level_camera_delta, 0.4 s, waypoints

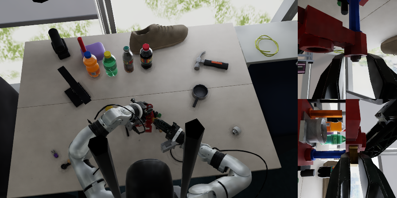R 23 895 340, -82 -2 58, 2 -100 -2, 10. L -8 872 394, 52 69 50, -68 -2 73, 27. Camera 1047, -1 90 44, 100 1 0

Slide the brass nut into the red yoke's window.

R500501500497500498490 L500500500500500500473
